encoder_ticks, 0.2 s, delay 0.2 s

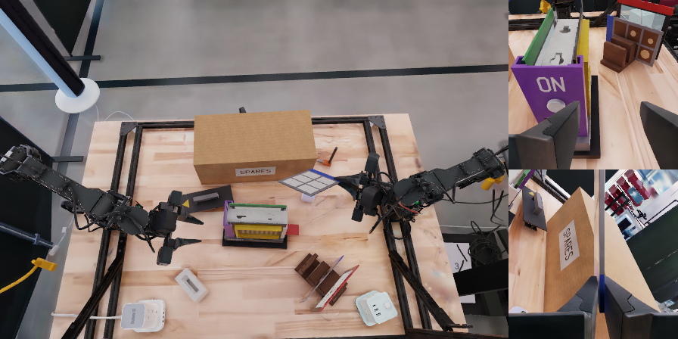R joints 21 18 18 -18 44 -34, 43 -232 212, 40 89 -21, 69 -15 71, 3. L joints -28 51 30 -6 -20 -10, -88 158 198, -8 -91 -42, -100 9 1, 43. Camera -291 9 1034, 41 -1 -91, -3 -100 -1
2288,2250,2256,1844,2551,1662,3,1731,2627,2385,1985,1821,1935,43

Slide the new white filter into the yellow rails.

2335,2236,2296,1739,2506,1741,0,1731,2627,2385,1985,1821,1935,44
